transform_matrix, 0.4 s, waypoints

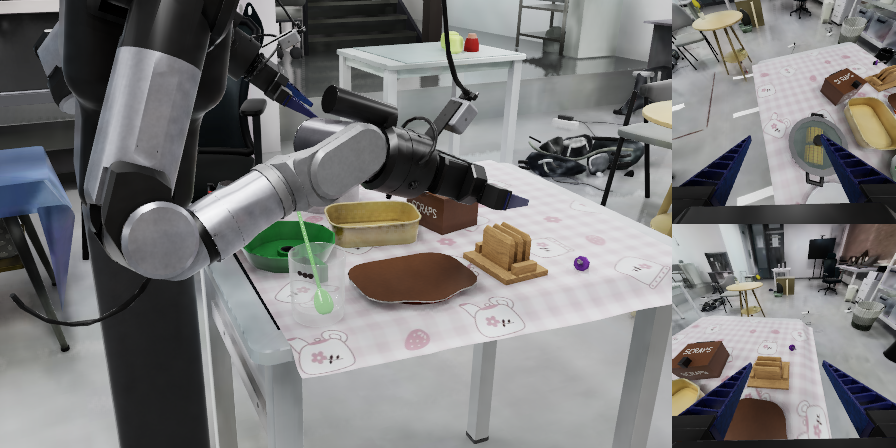R 435 -222 164, 95 13 -30, 14 -99 0, 103. L 347 321 182, 79 -20 -57, -27 -96 -3, 103. Camera -142 -1011 495, 35 86 -37, 93 -38 -1
right matrix: 0.293 0.139 0.946 0.435 0.037 -0.990 0.134 -0.222 0.955 -0.005 -0.295 0.164; gripper: 0.103
left matrix: 0.544 -0.272 0.794 0.347 -0.182 -0.962 -0.205 0.321 0.819 -0.033 -0.573 0.182; gripper: 0.103

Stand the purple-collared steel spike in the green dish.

right matrix: 0.354 0.196 0.914 0.456 0.080 -0.981 0.179 -0.225 0.932 0.010 -0.363 0.154; gripper: 0.047
left matrix: 0.560 -0.395 0.729 0.346 -0.302 -0.916 -0.264 0.313 0.772 -0.073 -0.632 0.176; gripper: 0.050
